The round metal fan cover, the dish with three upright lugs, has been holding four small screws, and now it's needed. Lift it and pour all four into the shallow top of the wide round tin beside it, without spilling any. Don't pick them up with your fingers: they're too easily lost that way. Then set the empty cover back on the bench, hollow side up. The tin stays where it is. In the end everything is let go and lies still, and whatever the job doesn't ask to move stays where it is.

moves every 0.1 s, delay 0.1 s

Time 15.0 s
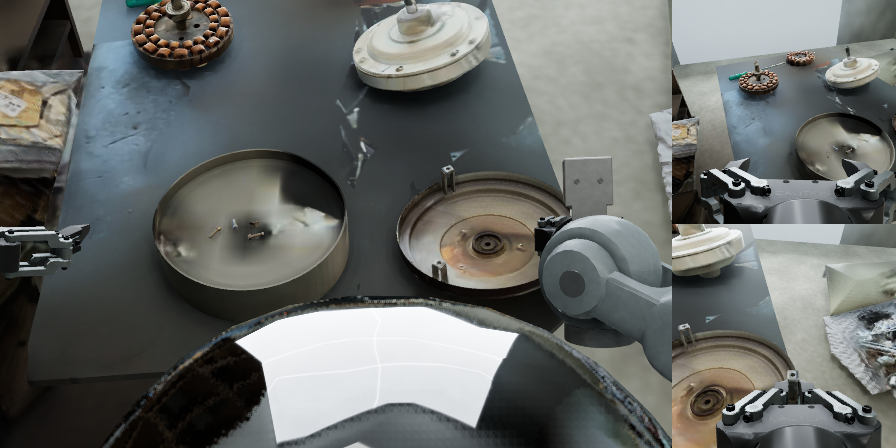C550 R558706424516566574599490488012e610646304 L425662395525557578595501468101e361616256

hold
R500500500500500500525
R500500500500500500525
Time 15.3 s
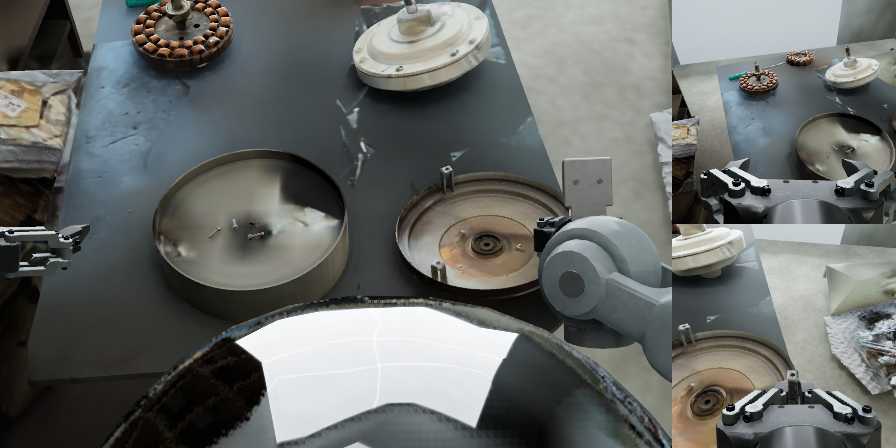C550 R557706424516565574599490488013e610646304 L425662395525557578595501468101e361616256

R500501500500500500521
R500501500500500500507
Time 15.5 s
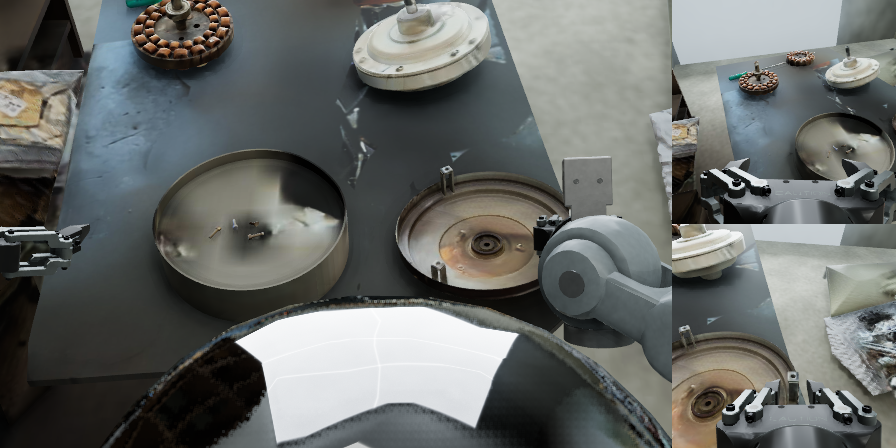C550 R557706424516565574599490488033e610646304 L425662395525557578595501468101e361616256

hold
hold
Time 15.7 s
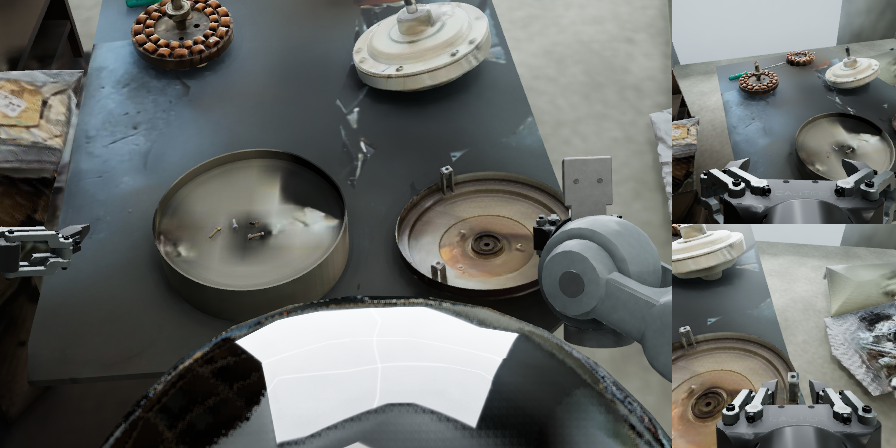C550 R557705424516565574599490488036e610646304 L425662395525557578595501468101e361616256

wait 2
R500494496
R499488493
R497477488500500500533
